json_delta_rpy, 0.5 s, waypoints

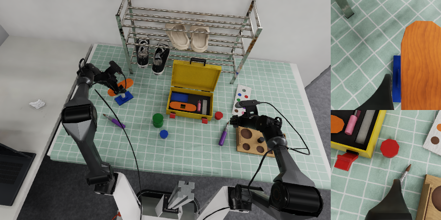R 318 -276 147, 52 12 -85, 24 -97 1, 56. L 455 328 121, 37 -35 -86, -69 -72 0, 78. Camera -117 40 910, 50 3 -87, 11 -99 3

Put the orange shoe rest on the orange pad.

{"right": {"position": {"x": -0.2, "y": 0.1, "z": 0.0}, "grip": 0.57}, "left": {"position": {"x": -0.1, "y": -2.0, "z": -5.8}, "rotation": {"roll": 0.0, "pitch": 0.1, "yaw": 0.5}, "grip": 0.37}}
